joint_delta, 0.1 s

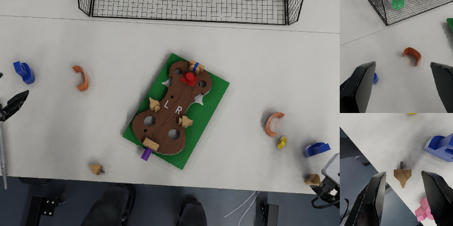R joints -41 -85 57 39 47 -11 71, 246 -333 59, 24 44 -86, 87 -50 -1, 40. L joints -30 125 -68 -9 -106 -18 -32, 281 305 171, 81 -30 -51, -35 -94 0, 59. Camera 144 -33 823, 22 5 -97, 21 -98 0

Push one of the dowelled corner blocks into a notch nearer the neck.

R501518506504487497484500 L500500500500500500500501
